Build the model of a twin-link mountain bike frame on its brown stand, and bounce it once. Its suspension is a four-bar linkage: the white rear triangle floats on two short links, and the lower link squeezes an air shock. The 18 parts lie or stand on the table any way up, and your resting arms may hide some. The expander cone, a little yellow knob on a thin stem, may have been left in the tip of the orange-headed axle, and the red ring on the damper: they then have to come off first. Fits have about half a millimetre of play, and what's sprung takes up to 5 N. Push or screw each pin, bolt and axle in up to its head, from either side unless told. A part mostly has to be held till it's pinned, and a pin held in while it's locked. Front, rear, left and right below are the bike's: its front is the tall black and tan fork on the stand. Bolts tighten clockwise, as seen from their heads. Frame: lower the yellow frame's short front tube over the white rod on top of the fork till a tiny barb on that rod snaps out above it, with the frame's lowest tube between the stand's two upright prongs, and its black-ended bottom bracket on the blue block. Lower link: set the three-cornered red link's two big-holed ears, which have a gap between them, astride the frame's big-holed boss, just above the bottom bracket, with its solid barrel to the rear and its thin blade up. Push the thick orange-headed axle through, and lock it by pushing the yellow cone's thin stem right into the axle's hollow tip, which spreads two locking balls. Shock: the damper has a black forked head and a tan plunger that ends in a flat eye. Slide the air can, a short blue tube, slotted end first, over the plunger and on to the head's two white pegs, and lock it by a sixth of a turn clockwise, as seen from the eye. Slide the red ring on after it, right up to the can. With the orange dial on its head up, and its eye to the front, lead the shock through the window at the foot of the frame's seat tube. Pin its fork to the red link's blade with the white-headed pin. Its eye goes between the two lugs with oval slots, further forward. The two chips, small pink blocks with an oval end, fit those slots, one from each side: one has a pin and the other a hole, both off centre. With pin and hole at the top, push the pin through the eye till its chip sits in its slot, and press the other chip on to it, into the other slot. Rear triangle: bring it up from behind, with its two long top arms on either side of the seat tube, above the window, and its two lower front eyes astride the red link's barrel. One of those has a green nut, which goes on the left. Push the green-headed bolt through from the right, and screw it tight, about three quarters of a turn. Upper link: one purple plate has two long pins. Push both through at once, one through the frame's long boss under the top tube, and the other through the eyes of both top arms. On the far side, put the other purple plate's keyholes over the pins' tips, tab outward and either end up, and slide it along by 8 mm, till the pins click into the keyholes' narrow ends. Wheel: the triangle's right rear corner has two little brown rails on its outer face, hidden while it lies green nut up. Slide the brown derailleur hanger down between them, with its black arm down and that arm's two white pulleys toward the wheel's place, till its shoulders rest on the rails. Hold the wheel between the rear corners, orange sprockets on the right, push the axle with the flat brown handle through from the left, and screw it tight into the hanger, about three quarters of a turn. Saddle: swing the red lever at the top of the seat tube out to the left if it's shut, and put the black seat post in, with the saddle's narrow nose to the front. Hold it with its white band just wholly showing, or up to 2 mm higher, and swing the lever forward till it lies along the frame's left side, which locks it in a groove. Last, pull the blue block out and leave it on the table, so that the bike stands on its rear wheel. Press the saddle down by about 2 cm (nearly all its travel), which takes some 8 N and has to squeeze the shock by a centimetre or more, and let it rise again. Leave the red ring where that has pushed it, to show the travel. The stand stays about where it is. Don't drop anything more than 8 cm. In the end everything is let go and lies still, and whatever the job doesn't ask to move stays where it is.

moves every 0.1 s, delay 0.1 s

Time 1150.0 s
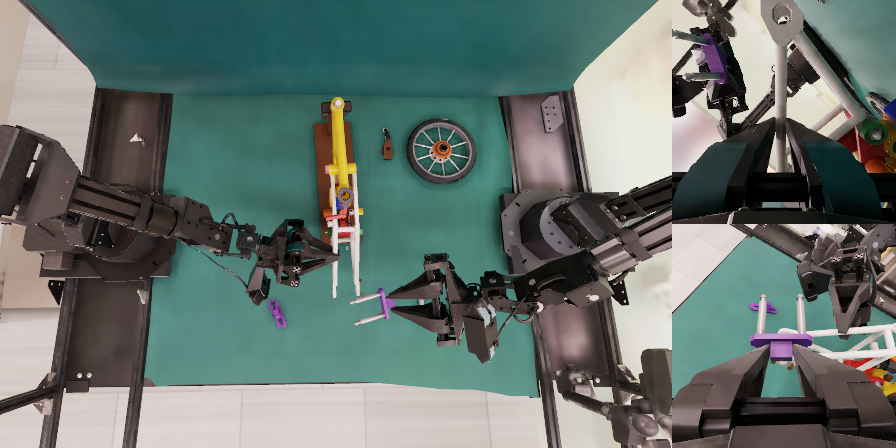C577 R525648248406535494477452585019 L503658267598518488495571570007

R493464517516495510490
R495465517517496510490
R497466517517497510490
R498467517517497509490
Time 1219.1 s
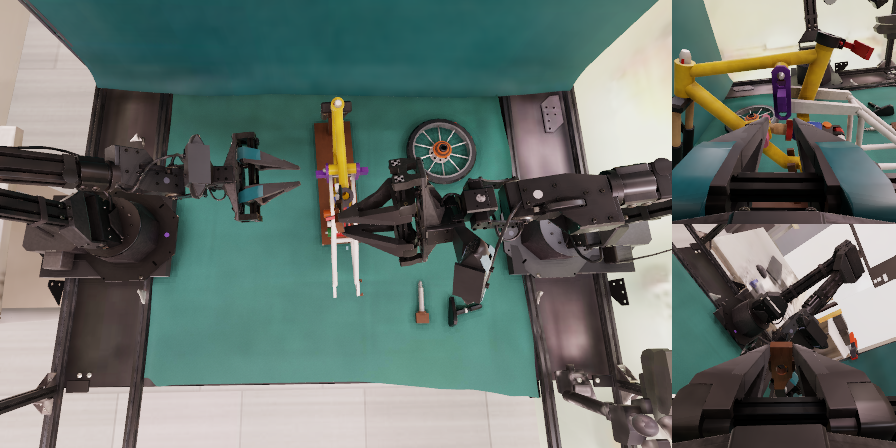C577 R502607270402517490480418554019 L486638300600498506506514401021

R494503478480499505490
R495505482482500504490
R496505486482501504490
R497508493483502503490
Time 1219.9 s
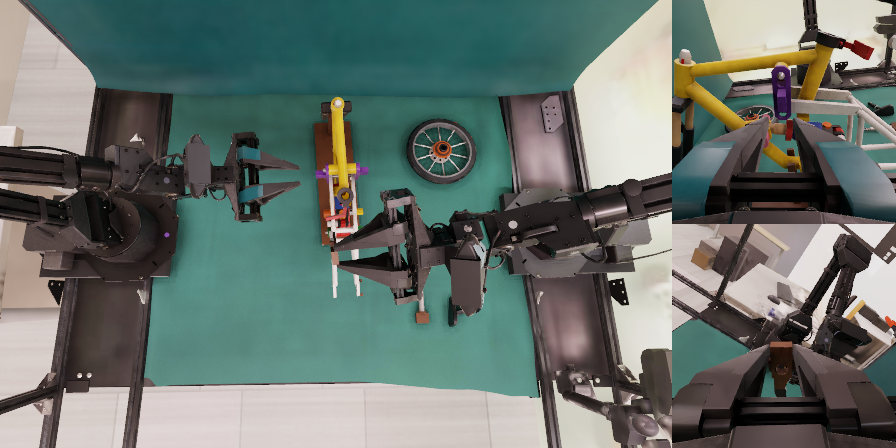C577 R501613262401506487486450585019 L486638300600498506506514401021

R500512507482503502490
R501513509481503502490
R502515509480503502490
R503515510480503502490
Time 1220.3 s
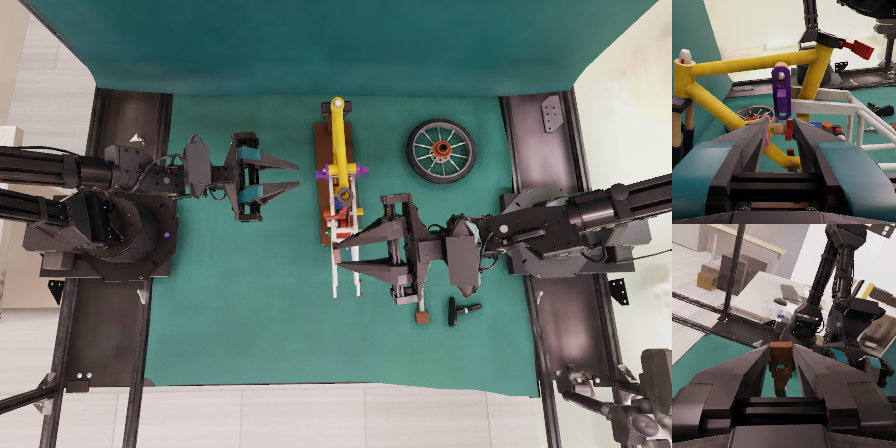C577 R502618263401502488487469594019 L486638300600498506506514401021

R504514511480504502490
R504514512480503502490
R505513511480503502490
R506513511480503503490
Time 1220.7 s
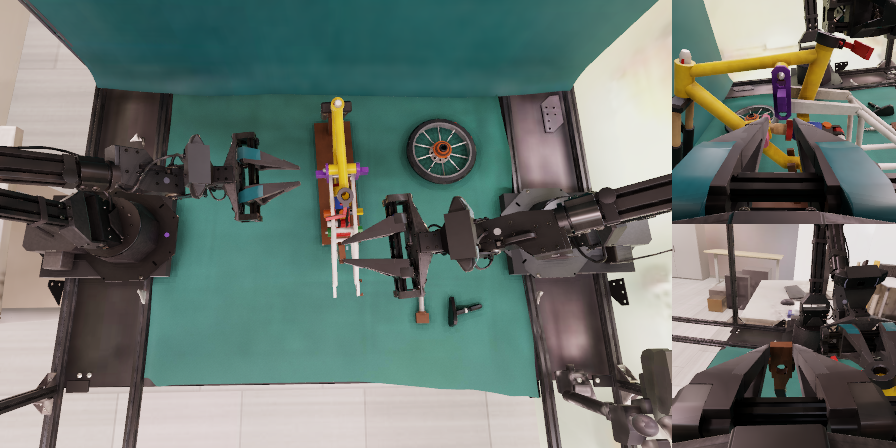C577 R504624265400498490490498600019 L486638300600498506506514401021

R506513511481502503490
R507512510481502503490
R507511510482502502490
R508510510482501502490
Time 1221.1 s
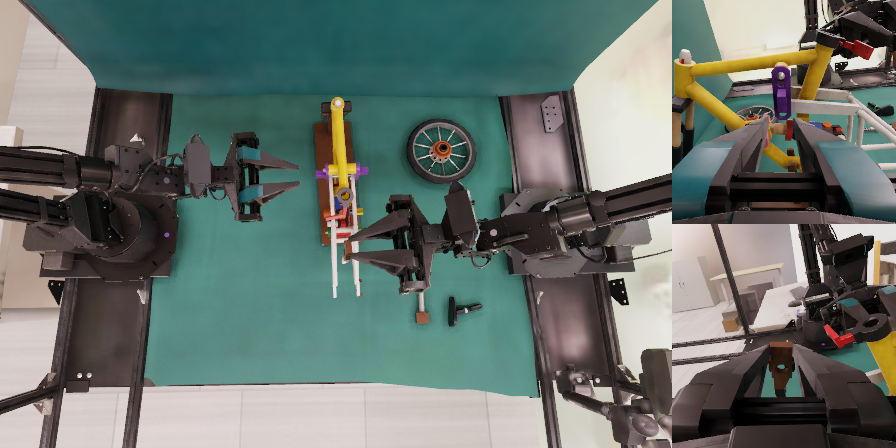C577 R507628267400495492492520598019 L486638300600498506506514401021

R509510510482501503490
R510511510482501503490
R510511510481500503490
R512511510481500503490
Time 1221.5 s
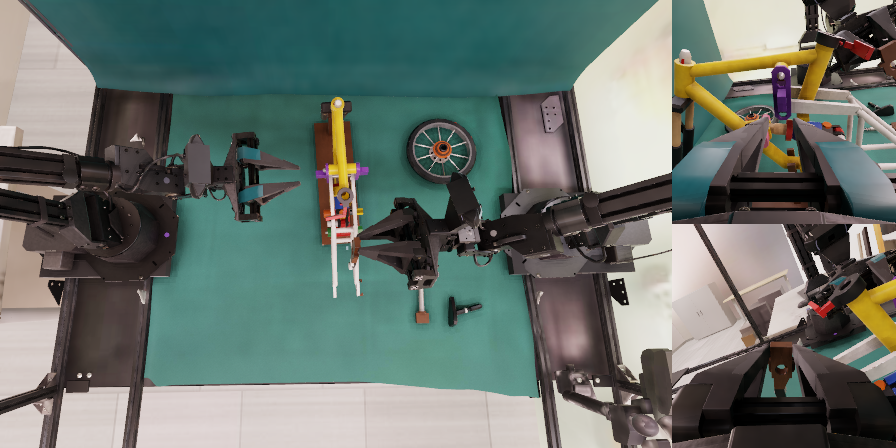C577 R510632269401491494491543590019 L486638300600498506506514401021

R512510510481500503490
R513509509481500503490
R514509509481499503490
R514511507482499503490
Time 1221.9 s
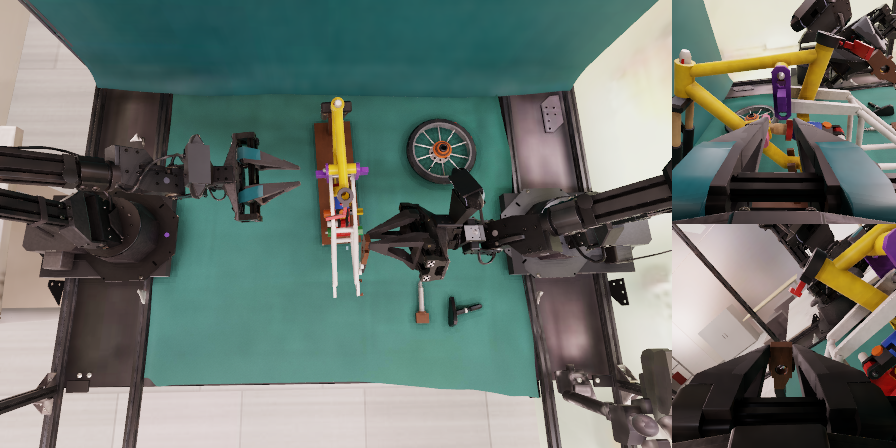C577 R516635271401487495487567573019 L486638300600498506506514401021

R514511506485499503490
R511510505490500502490
R507509501498501501490
R503509498504501500490
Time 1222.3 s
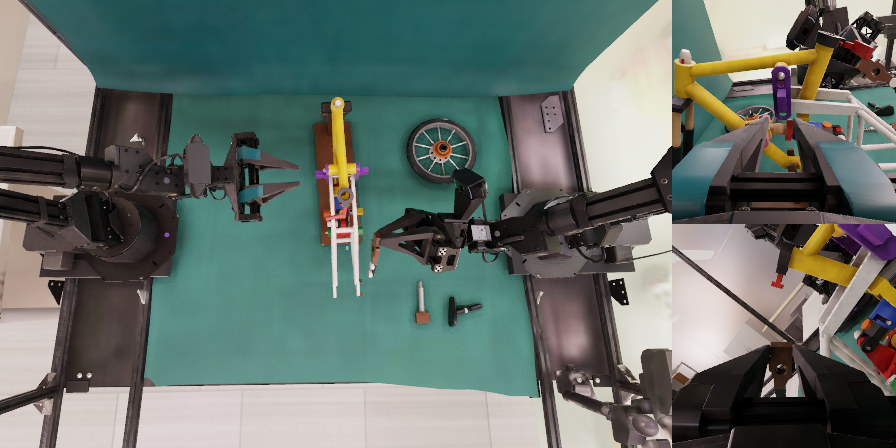C577 R519638273401484497485577562019 L486638300600498506506514401021

R501509494507500499490
R500508494508500499490
R500508493508501499490
R500508494508501499490
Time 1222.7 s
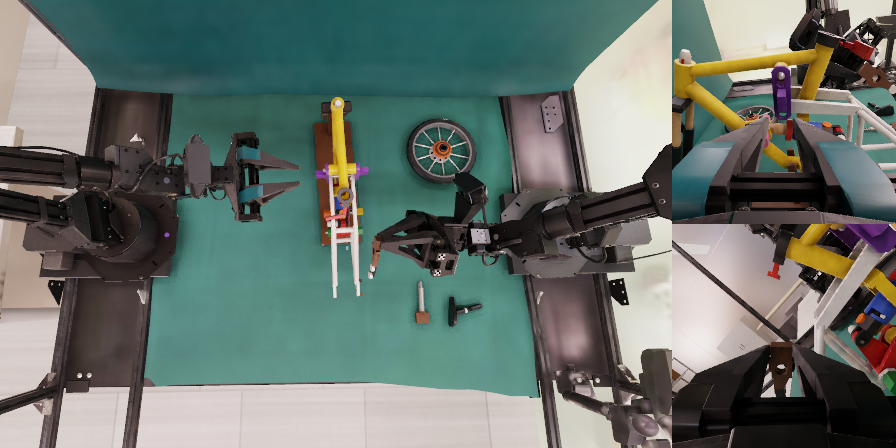C577 R519641271401485497487574566019 L486638300600498506506514401021

R500506495506501500490
R500503498504500500490
hold
hold
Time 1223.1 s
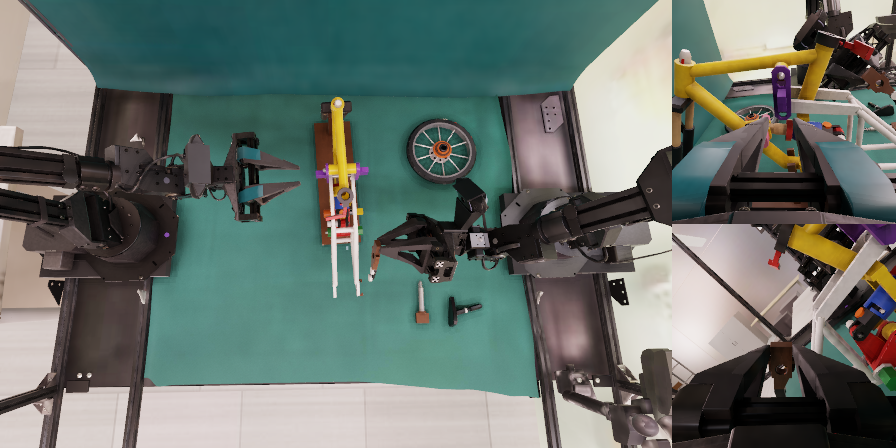C577 R520643270401486497488571570019 L486638300600498506506514401021

hold
hold
hold
hold
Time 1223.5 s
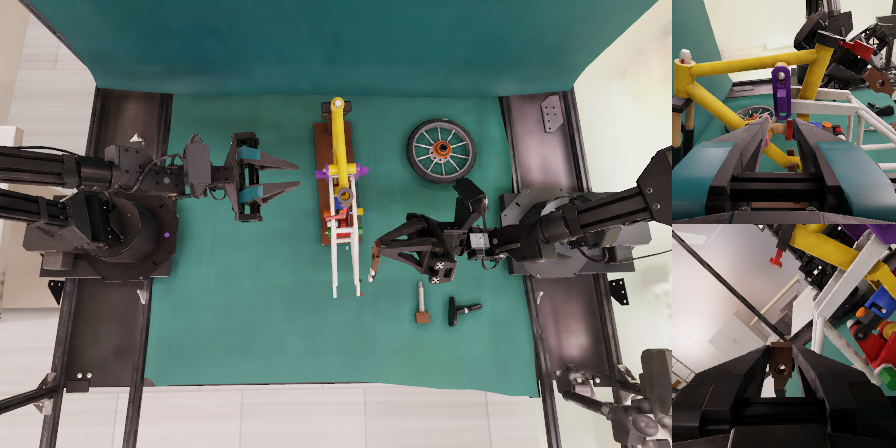C577 R520643270401487496488570571019 L486638300600498506506514401021

R500506495507501499490
R500512490514502498490
R500516485517501497490
R501515484517501498490
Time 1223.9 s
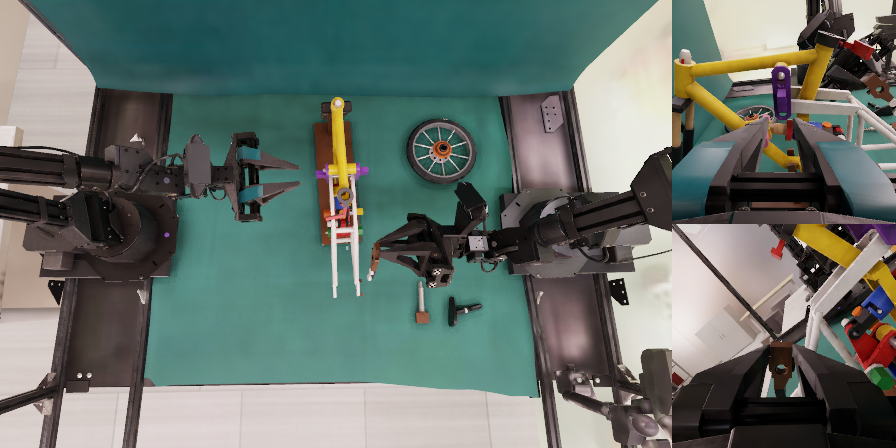C577 R520646268401489496490561579019 L486638300600498506506514401021

R501513486516501498490
R500512486514501498490
R500511487513500499490
R501510487513500499490
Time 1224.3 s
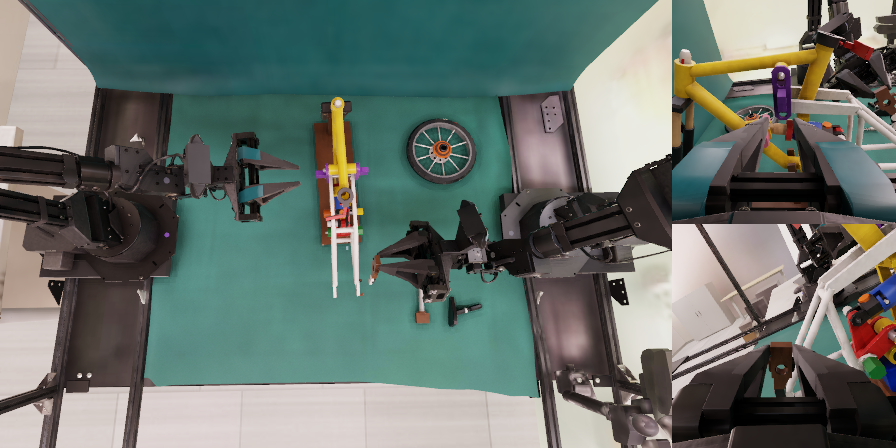C577 R521652263400494496493541591019 L486638300600498506506514401021

R501510488514500499490
R501510487514500499490
R502511486514500499490
R503512486515500499490
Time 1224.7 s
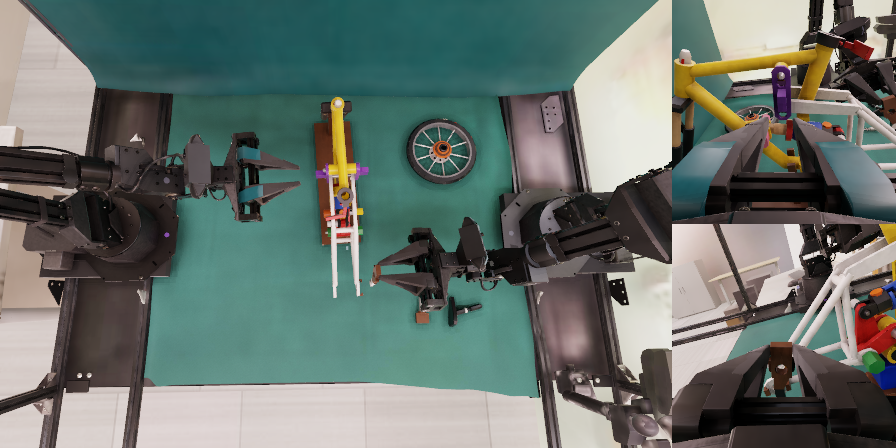C577 R521657259400497495495523597019 L486638300600498506506514401021

R502511487515500499490
R501510488514500499490
R500506491510500499490
R496504493505499499490
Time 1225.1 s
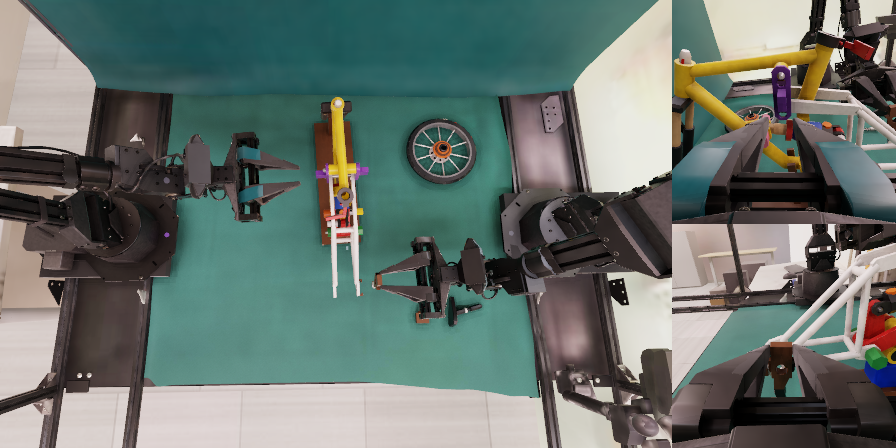C577 R522661256400500495495506600019 L486638300600498506506514401021

R493501495
R491500497501500500490
R490500498
R490500499
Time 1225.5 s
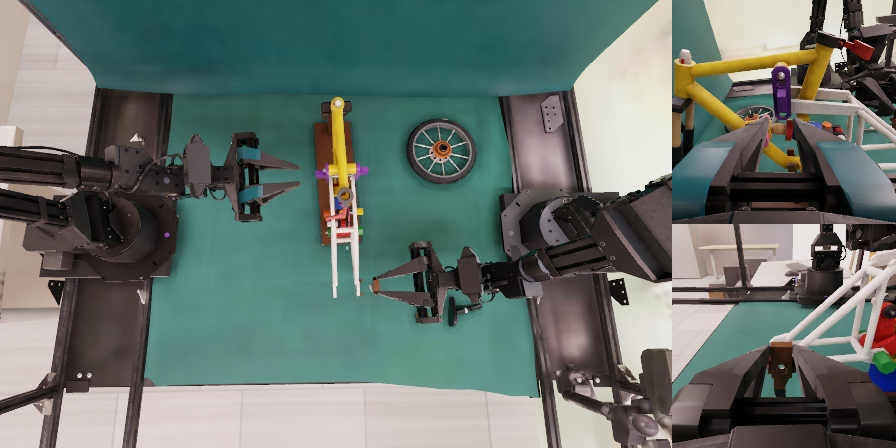C577 R521662254400501494494501600019 L486638300600498506506514401021

R491500500500501500490
R494500501
R496499501
R497498501
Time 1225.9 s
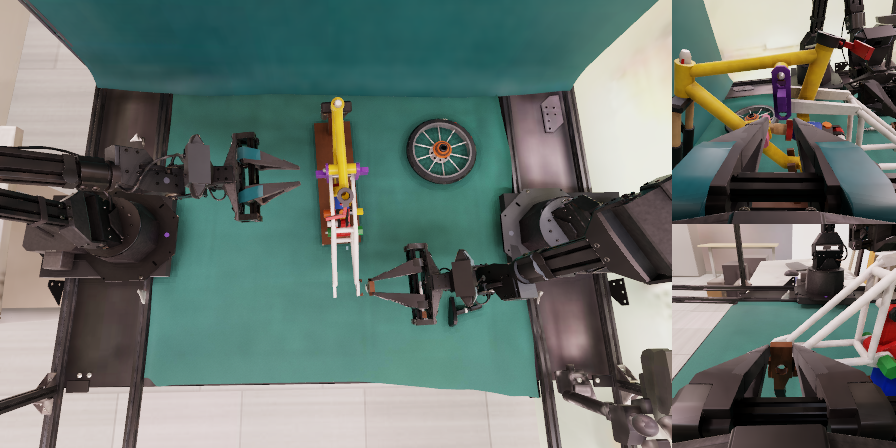C577 R519662253400501494494500600019 L486638300600498506506514401021

R497498501
R498498501
R498498502
R499499501
hold
